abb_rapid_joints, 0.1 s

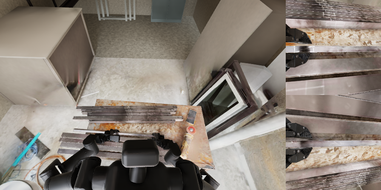R joints 6 -39 35 -126 46 38 46, 395 -113 34, 52 32 -79, 84 -3 54, 24. L joints 5 58 -28 -121 -26 23 -36, 406 209 35, 50 -36 -79, -84 3 -55, 24. Camera -85 -14 1231, 62 1 -79, 3 -100 2
T_ROB_R: MoveAbsJ [5.8,-38.8,35.1,-126.2,46.4,37.7,45.5], vmax, fine, tool0;
T_ROB_R: g_MoveTo 24.0;
T_ROB_L: MoveAbsJ [4.9,57.7,-27.6,-121.3,-25.8,23.1,-36.3], vmax, fine, tool0;
T_ROB_L: g_MoveTo 23.7;

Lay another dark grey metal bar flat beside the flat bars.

T_ROB_R: MoveAbsJ [9.8,-41.8,33.5,-132.6,47.3,40.2,46.5], vmax, fine, tool0;
T_ROB_R: g_MoveTo 23.8;
T_ROB_L: MoveAbsJ [11.4,63.1,-22.7,-127.4,-22.4,25.1,-34.1], vmax, fine, tool0;
T_ROB_L: g_MoveTo 23.8;
